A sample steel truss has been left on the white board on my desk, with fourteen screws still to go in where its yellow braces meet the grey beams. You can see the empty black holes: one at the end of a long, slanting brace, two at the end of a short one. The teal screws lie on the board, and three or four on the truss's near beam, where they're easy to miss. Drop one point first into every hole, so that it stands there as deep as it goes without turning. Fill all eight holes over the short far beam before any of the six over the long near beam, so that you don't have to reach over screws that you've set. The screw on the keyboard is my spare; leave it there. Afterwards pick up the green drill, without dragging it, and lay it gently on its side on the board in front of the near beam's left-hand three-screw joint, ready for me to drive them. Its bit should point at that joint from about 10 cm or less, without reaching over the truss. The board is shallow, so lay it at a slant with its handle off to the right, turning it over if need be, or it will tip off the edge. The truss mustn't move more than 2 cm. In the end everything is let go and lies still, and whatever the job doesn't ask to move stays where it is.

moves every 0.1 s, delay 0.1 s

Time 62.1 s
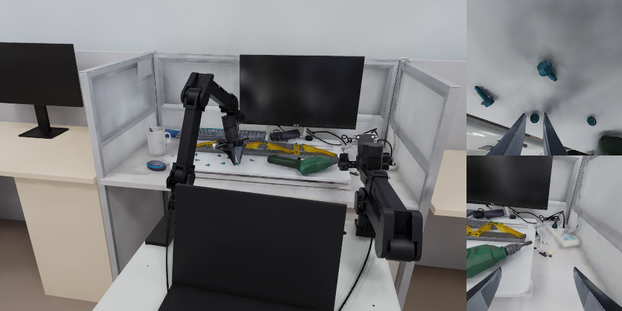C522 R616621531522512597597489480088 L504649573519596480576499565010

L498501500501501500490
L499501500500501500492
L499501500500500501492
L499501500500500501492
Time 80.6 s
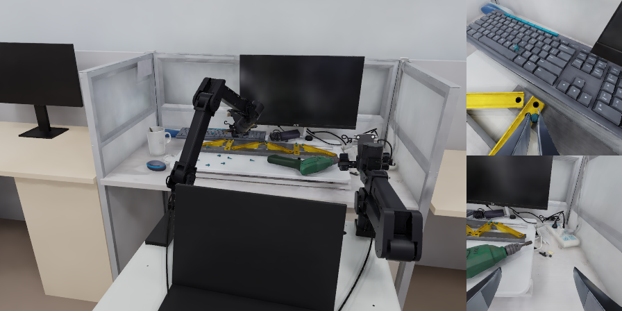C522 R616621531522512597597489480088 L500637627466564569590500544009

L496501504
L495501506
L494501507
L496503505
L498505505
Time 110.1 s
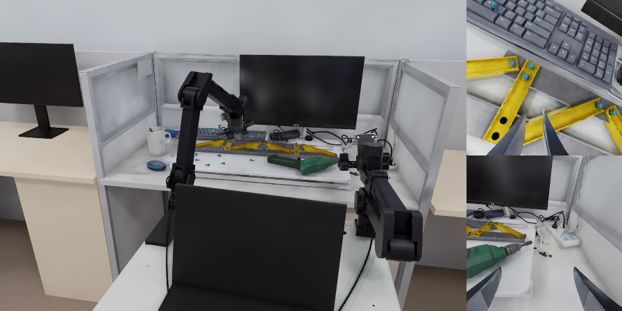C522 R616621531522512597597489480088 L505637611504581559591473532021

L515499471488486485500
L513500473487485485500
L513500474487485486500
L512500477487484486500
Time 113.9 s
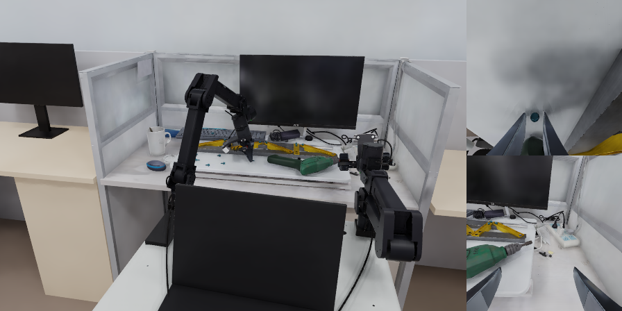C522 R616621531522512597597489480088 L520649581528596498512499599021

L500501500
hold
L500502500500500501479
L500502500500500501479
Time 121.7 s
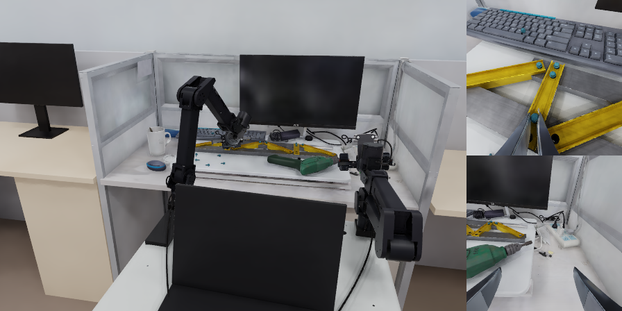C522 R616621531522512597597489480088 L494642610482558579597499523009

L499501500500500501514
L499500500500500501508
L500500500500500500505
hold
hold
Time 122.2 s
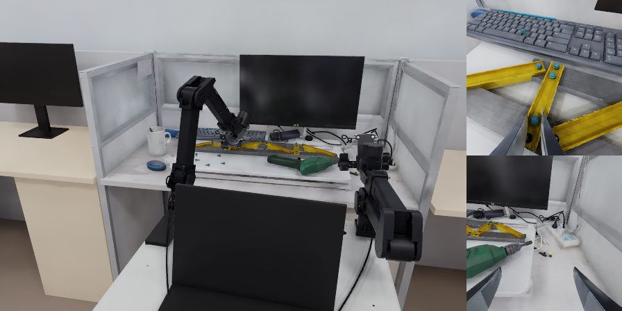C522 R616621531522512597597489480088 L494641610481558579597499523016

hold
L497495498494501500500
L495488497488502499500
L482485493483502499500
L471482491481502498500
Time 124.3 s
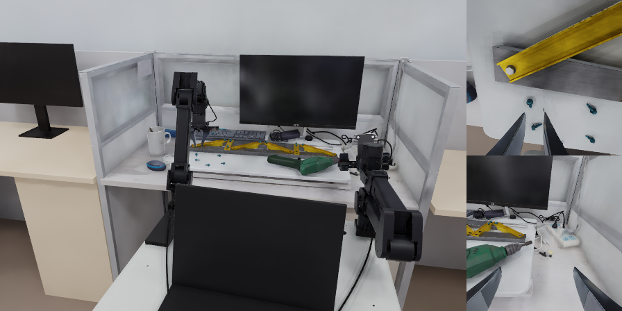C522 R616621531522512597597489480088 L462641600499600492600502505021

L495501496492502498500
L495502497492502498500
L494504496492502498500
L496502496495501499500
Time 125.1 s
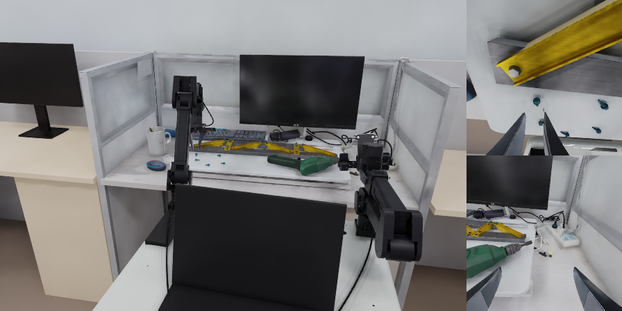C522 R616621531522512597597489480088 L460642598501598480600499503021

hold
L501506500500501500500
L501513501500502500500
L501515501
L500514502
L500510502
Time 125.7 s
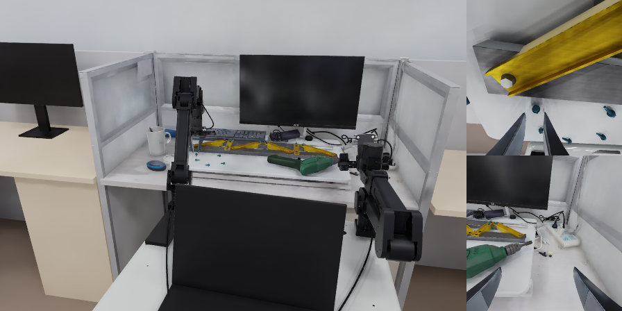C522 R616621531522512597597489480088 L459647598501598480600499501021

L500508502
L500505501
L500503501
hold
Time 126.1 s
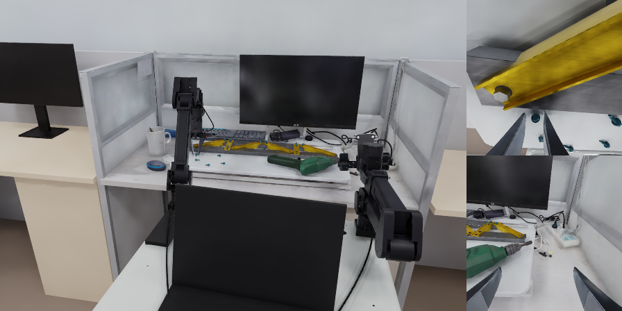C522 R616621531522512597597489480088 L459649598501598480600499501021

hold
L500501500500501500479
L500501500500501500478
L500501500500500500490
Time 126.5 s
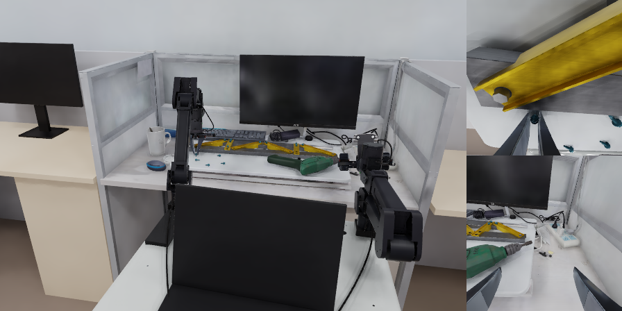C522 R616621531522512597597489480088 L459649598501598480600499501009

L500501500500500500492
L500501500500500500492
L500500500500500500492
L503494501505501498492
L505488501509503496492
L517480502515505494492
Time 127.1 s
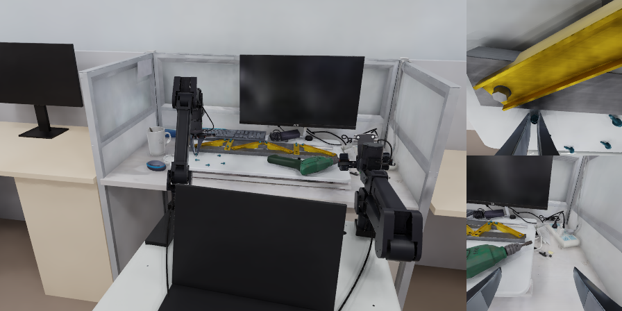C522 R616621531522512597597489480088 L460648598503599484600497500009

L527473506519507493492
L536474507521508492492
L538479507521507492492
L524488506514504495492
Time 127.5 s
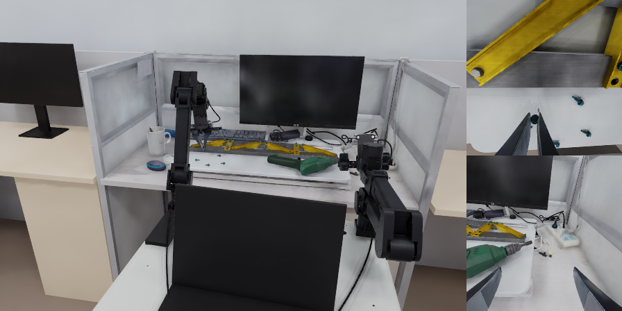C522 R616621531522512597597489480088 L470641598510599503599491490009

L523489507514503496492
L525490505517504495492
L530488505521505495492
L530487509522505494492
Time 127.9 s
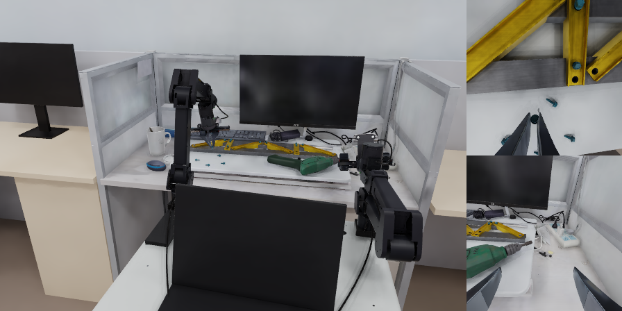C522 R616621531522512597597489480088 L479639598516597520597488481009

L526489510522505494492
L523491509523505495492
L521491509523505496492
L520491510524505496492
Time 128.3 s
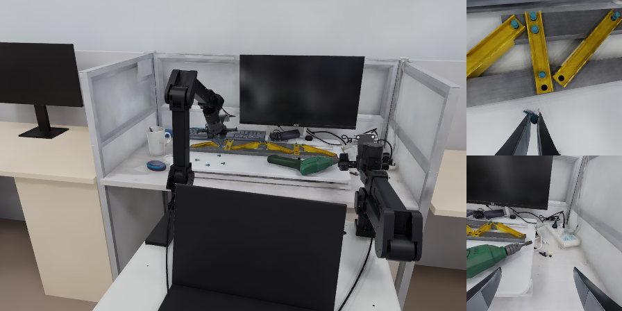C522 R616621531522512597597489480088 L490638599525587543594488470009

L518491510524504496492
L516491510523503497492
L511489510517502498492
L508489510516502498492
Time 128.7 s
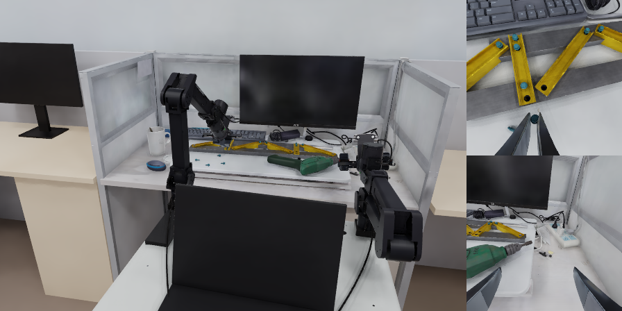C522 R616621531522512597597489480088 L496638599531574559592492462009

L507491508517502498492
L508493506517503498492
L509492507516502498492
L509491508515502498492
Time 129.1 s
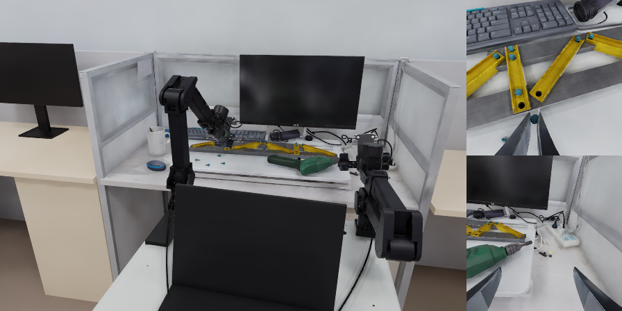C522 R616621531522512597597489480088 L498639600534564569591497459009

L507492507513501498492
L504493506508500499492
L502492505505500499492
L501492505503500499492
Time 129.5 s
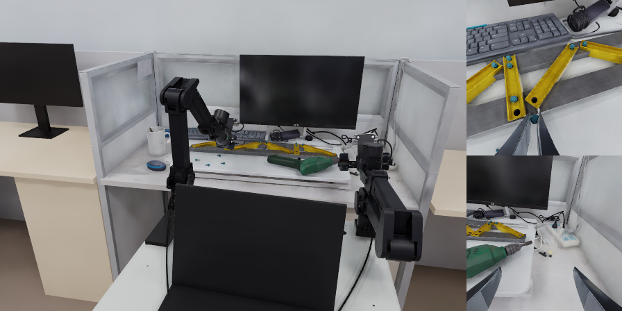C522 R616621531522512597597489480088 L500638601535558574590499457009

L501493505503500499492
L501493504
L501494504
L500496502
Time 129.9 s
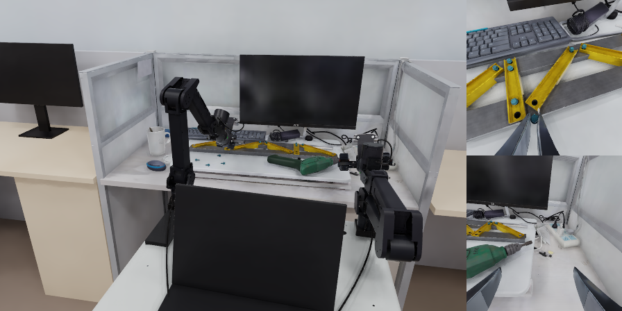C522 R616621531522512597597489480088 L500637601536556575590499457009

L500498501
hold
hold
hold
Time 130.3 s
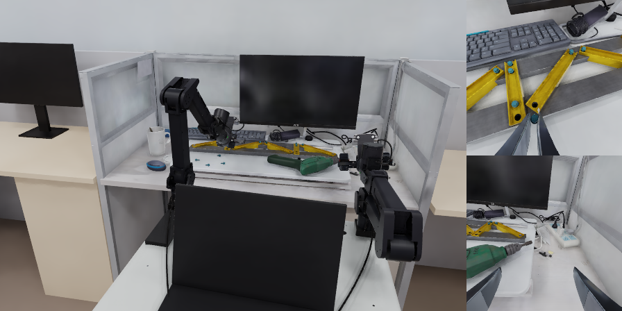C522 R616621531522512597597489480088 L500636602536555575590500457009

hold
L500500503
L501500506
L501500508
L501501508
L501501508
L501502508
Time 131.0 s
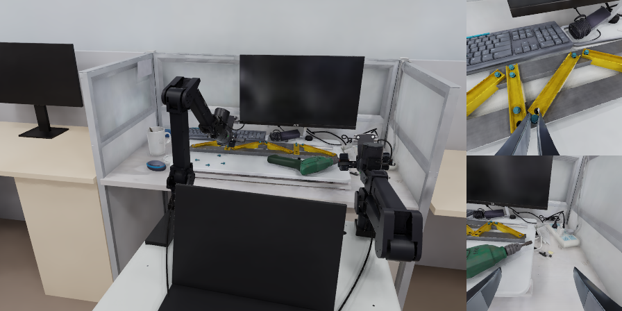C522 R616621531522512597597489480088 L500636604535555576591500458009

L502502508
L503502507
L503501505
L502504502
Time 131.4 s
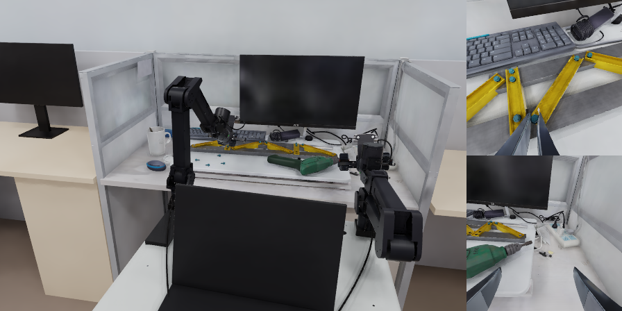C522 R616621531522512597597489480088 L501637607535555576591500458009

L501507501
L501509501
L501510500
L500508499
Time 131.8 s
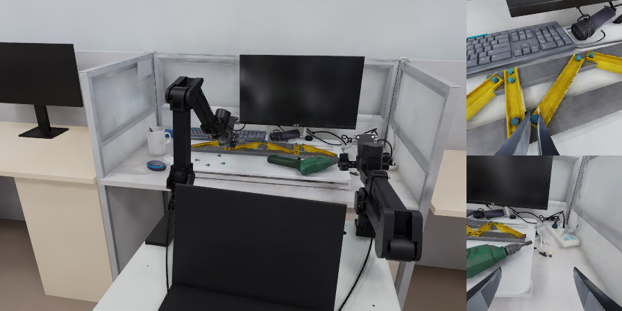C522 R616621531522512597597489480088 L501639608535555576591500458009

L500508499
L500509499
L500507499
L499506499
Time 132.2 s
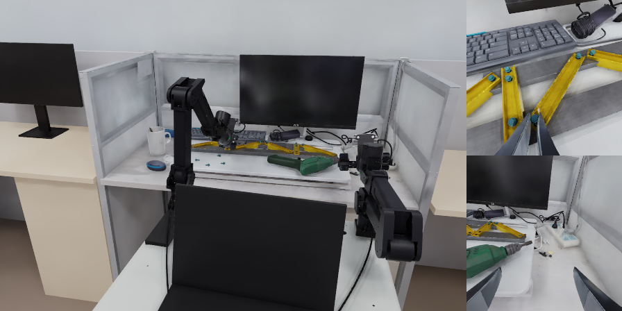C522 R616621531522512597597489480088 L502641608536555576590500457009

L499504499
L499503499
L499503499
L499503499
L499503499
L499503499
L499502499
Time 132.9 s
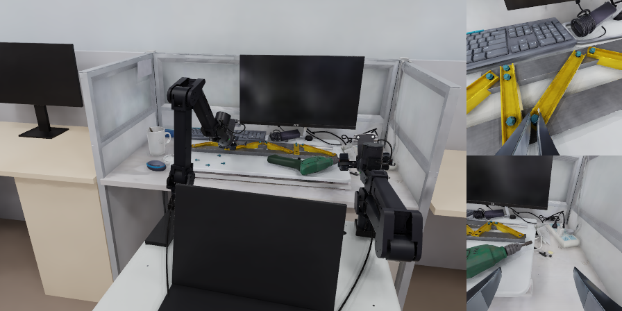C522 R616621531522512597597489480088 L502641608536555575590500457009

hold
hold
L500500500500499500514
L500500500500499500508
L500500500500499500505
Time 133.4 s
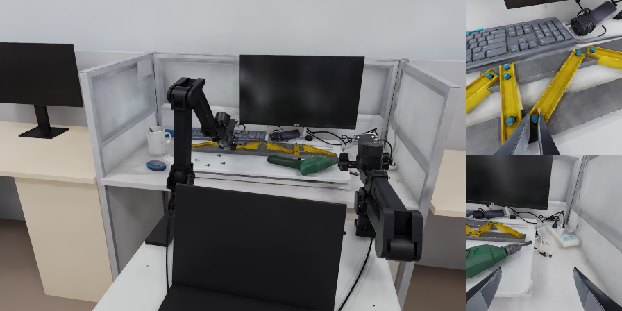C522 R616621531522512597597489480088 L502641608536555575590500457017

hold
hold
hold
L499497499496497497500
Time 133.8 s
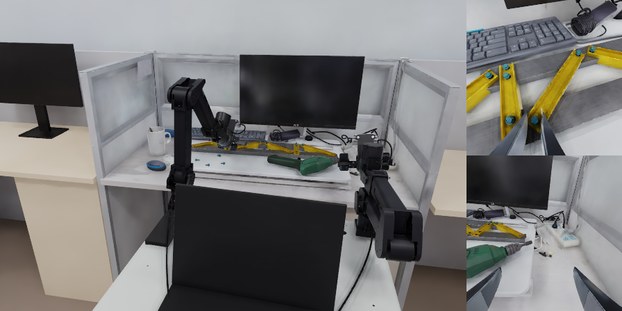C522 R616621531522512597597489480088 L502641608536555575590500457017

L498493499493494493500
L496491497489491489500
L495489497488490486500
L491489494487489485506
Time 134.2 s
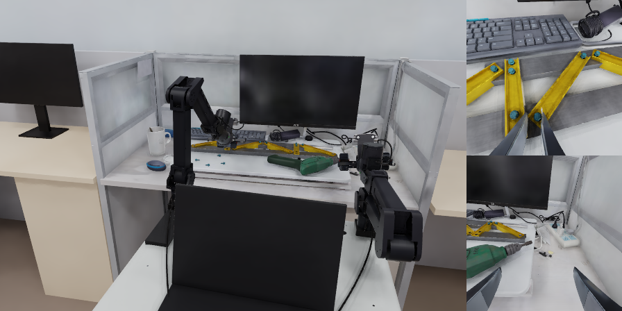C522 R616621531522512597597489480088 L499640607533560573594487468017

L489489491487489484506
L487490489487489485500
L486492488486489485500
L484494487486489485500
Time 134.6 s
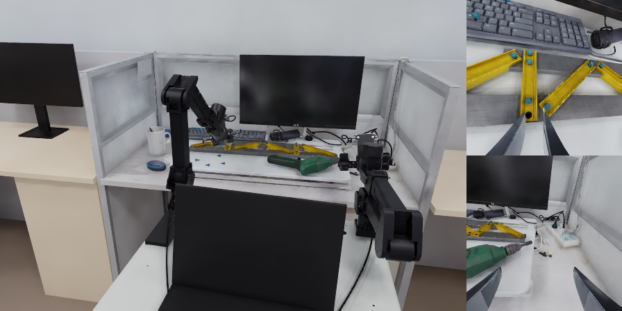C522 R616621531522512597597489480088 L493637603532567567594468487021

L483495487486488486500
L484496487487488486500
L484496488487488486500
L485497488487487487500
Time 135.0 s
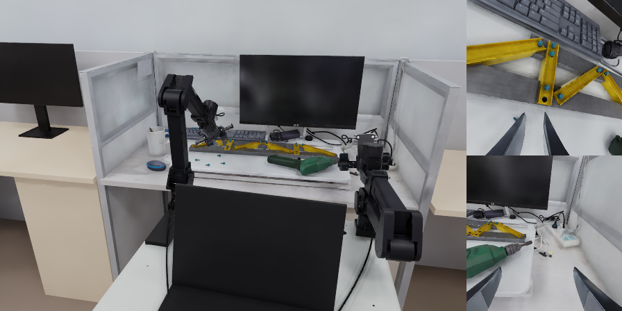C522 R616621531522512597597489480088 L485637599532573561588453510021

L486498489487487487500
L488498489487487488500
L488498490487486488500
L489498490487486488500
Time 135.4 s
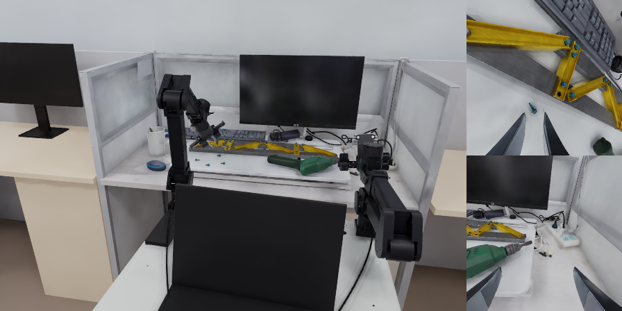C522 R616621531522512597597489480088 L479638595531578554577446534021

L489499491487485488500
L490499491487485489500
L491499491488485489500
L491500491487485489500
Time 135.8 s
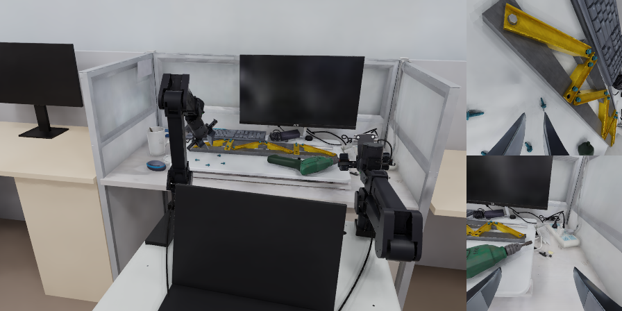C522 R616621531522512597597489480088 L474638591530583548562445557021

L492501492487484490500
L493501493487484490500
L493501492487484491500
L493501492487483491500
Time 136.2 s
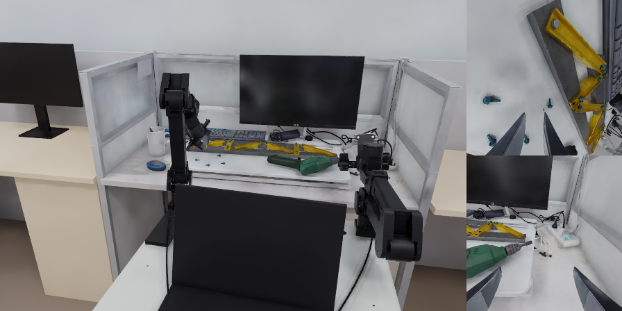C522 R616621531522512597597489480088 L470639588528587540543451576021

L494501493487483491500
L494502493487483491500
L494502494487482492500
L495502493487482493500
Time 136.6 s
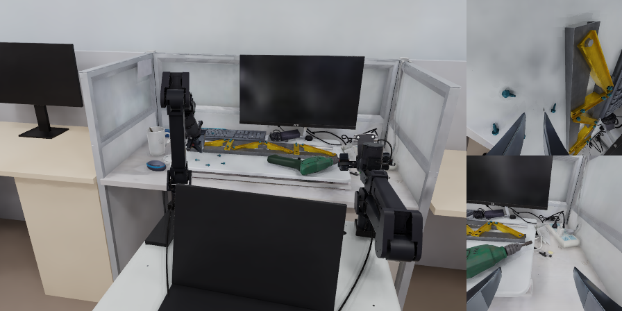C522 R616621531522512597597489480088 L467640586527590533521461590021

L496502494487482493500
L495502494487482494500
L495502494487481494500
L495502494487481495500
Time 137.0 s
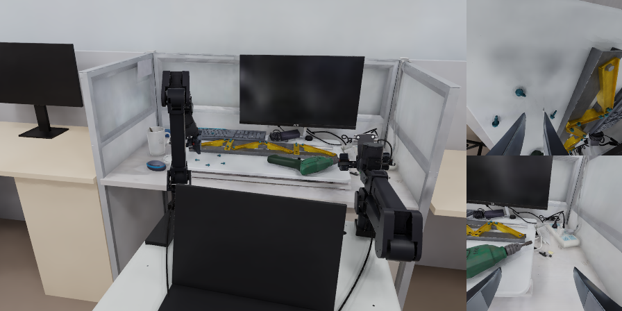C522 R616621531522512597597489480088 L465641584526593526500473596021

L495502494486481495500
L496503494486481496500
L497503494487480496500
L497503494489483497500
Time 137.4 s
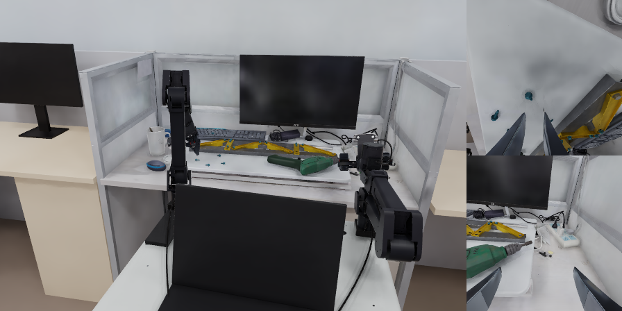C522 R616621531522512597597489480088 L463642583525596516474491596021

L497502495490485497500
L499501496494491498500
L501500497497496498500
L501499498
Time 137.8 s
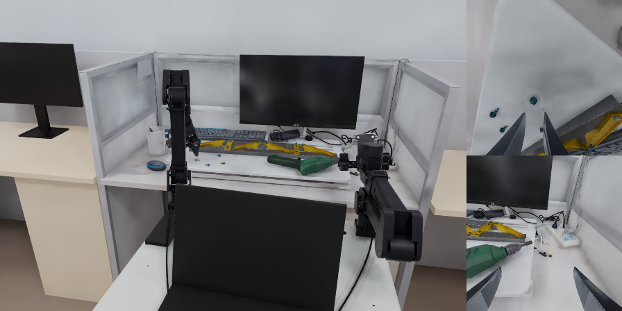C522 R616621531522512597597489480088 L463643582524596512462498593021

L502499498
L502499497
L502499497
L502499498
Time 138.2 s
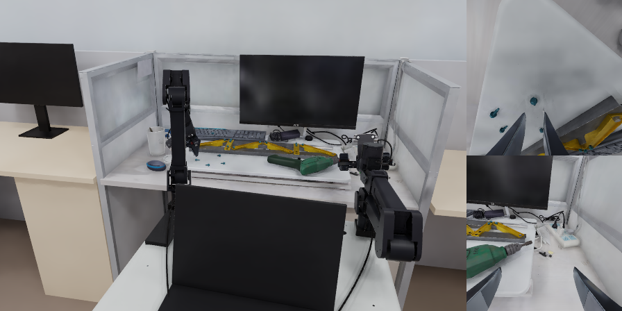C522 R616621531522512597597489480088 L463643582524596512462498592021

hold
hold
hold
hold
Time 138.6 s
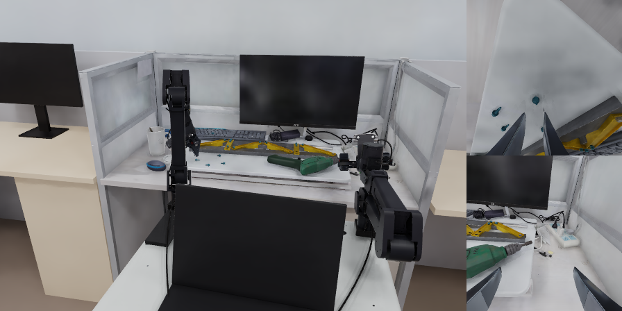C522 R616621531522512597597489480088 L463643581525596511462499592021

L500506500500502500500
L501513501500504500500
L501516501500504500500
L500515501
L500511501
L500509501
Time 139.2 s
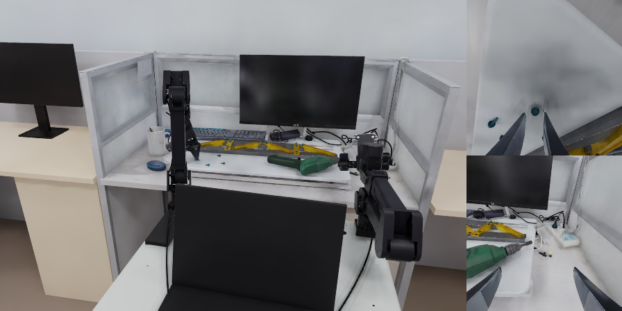C522 R616621531522512597597489480088 L463648581526596510464500593021

L500505500
L500503500
L500502500
L500502500
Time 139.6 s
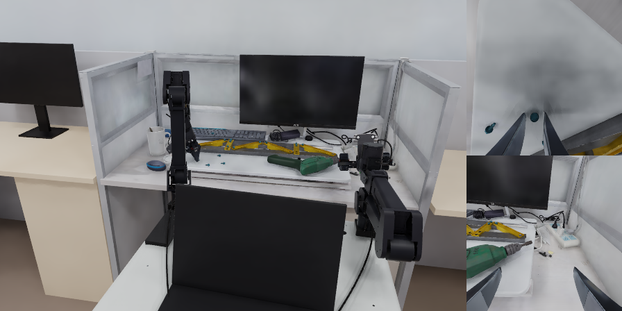C522 R616621531522512597597489480088 L463648581526596510464499593021

L501502500500501500478
L500502500500501500478
L500501500500500500490
L500501500500500500492
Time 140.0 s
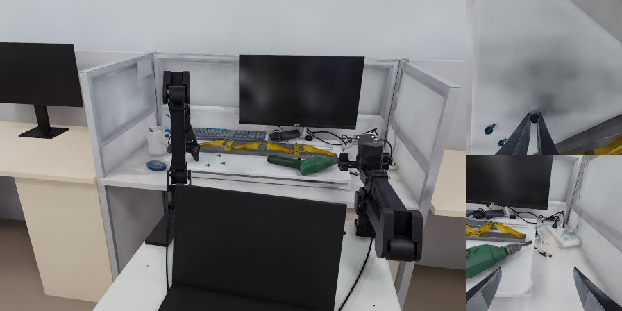C522 R616621531522512597597489480088 L463649581526596510465499594009

L500501500500500500492
L500501500500500500492
L502496501503504503492
L503491501507508506492
L507486504510512509492
L509482507512514511492
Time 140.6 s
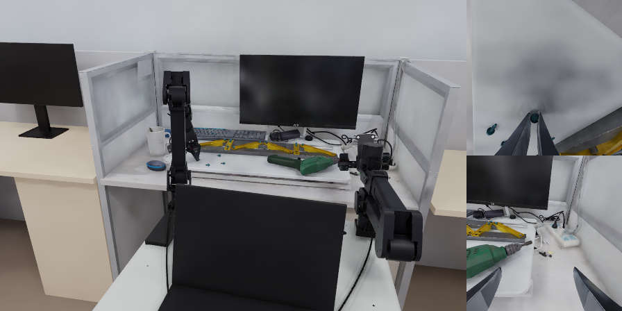C522 R616621531522512597597489480088 L464647582522597514473492596009

L514482509513515512492
L517482510512515512492
L520484512512515513492
L520485514512515514492
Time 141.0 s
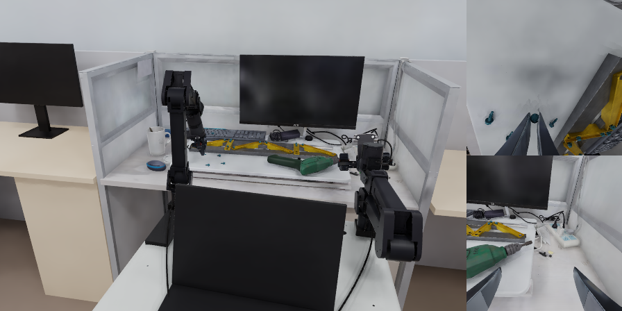C522 R616621531522512597597489480088 L471642584513596524495476597009

L519486515512514514492
L518486514512514514492
L517488513512514515492
L517489513512514515492
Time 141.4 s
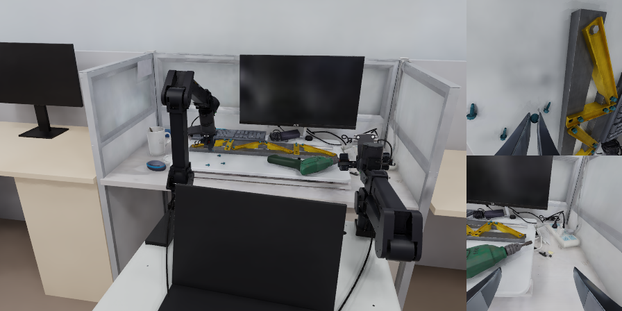C522 R616621531522512597597489480088 L479639588504594535519465592009

L515490514511513516492
L515491514511513516492
L513492512510513517492
L512492511510513517492
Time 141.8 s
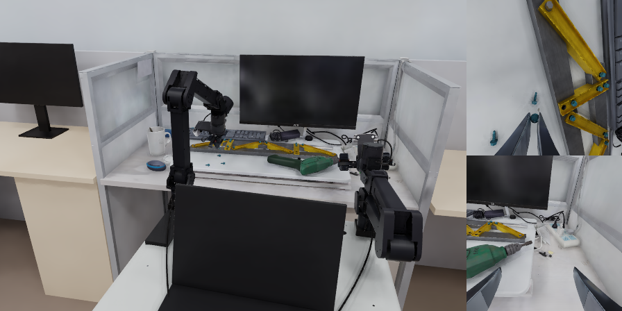C522 R616621531522512597597489480088 L485638592494589546542460582009

L510493511509513518492
L510493512509513518492
L509494511509512519492
L509493510509512519492
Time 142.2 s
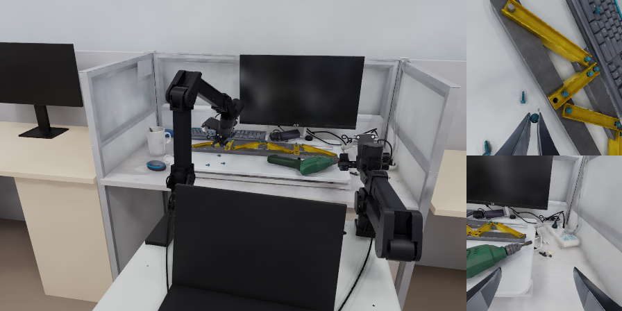C522 R616621531522512597597489480088 L490637595485582555563465569009

L508493510509511519492
L506495509508511519492
L505496508507510520492
L505496507506509520492
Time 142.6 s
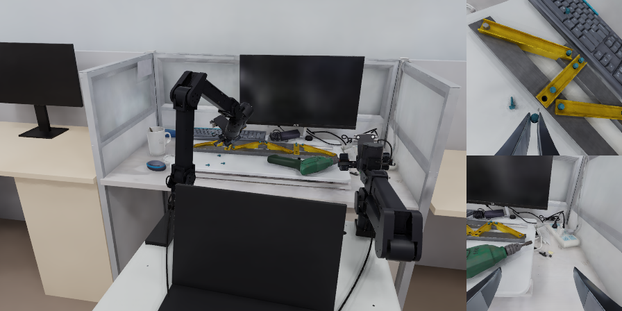C522 R616621531522512597597489480088 L493637597478574564579476556009

L502495505505506514492
L502495506505506514492
L502495506506507517492
L502496504505505513492
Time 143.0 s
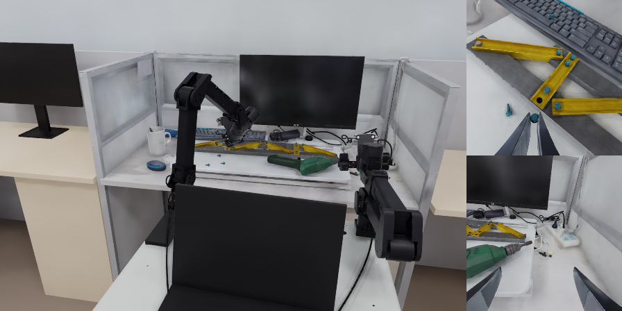C522 R616621531522512597597489480088 L495637599472566570588489546009

L501496504504504511492
L502496505505504511492
L501497504504502509492
L500495503503500505492
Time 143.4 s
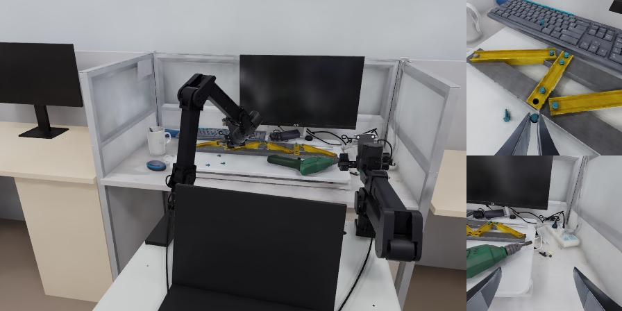C522 R616621531522512597597489480088 L496638599469561573591498541009

L498493503503499502492
L498493503503499501492
L499493502
L498493502
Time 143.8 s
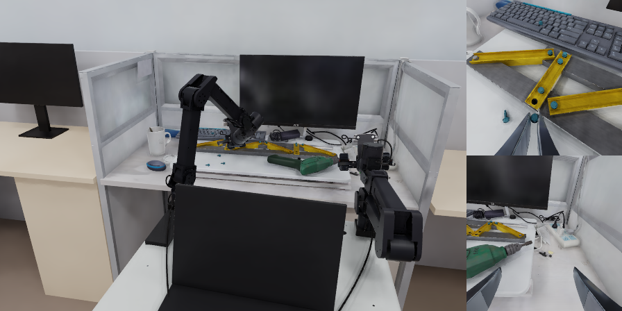C522 R616621531522512597597489480088 L496638599468560573591499540009

L499494502
L500496501
L500497501
L500498501
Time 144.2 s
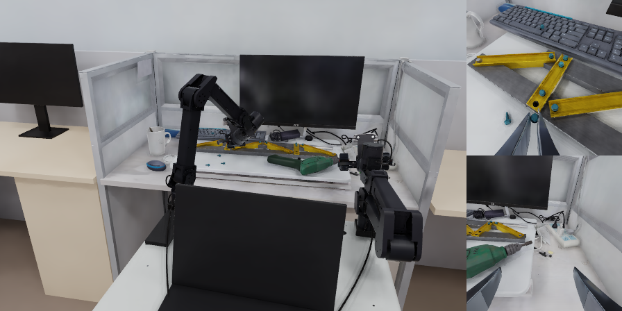C522 R616621531522512597597489480088 L496637600467559574591499541009

hold
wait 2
L498500502
L496500505
L496501506
